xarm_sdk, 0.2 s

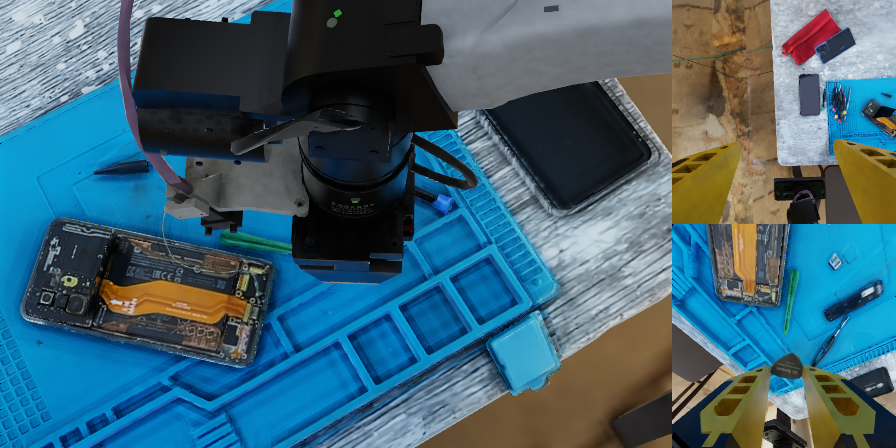R 224 -78 79, 0 0 -100, 85 -53 0, 32. L 275 443 307, 46 -1 -89, -2 -100 0, 94. Camera 56 30 667, 28 -16 -95, -50 -87 0
right.set_servo_cartesian([224.3, -78.4, 79.0, -179.8, 0.1, 57.9])
right.set_gripper_position(291)
left.set_servo_cartesian([275.2, 443.1, 307.0, 179.7, -27.6, -0.9])
left.set_gripper_position(850)

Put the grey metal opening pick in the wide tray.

right.set_servo_cartesian([197.9, -53.9, 74.7, -180.2, 0.5, 41.3])
right.set_gripper_position(245)
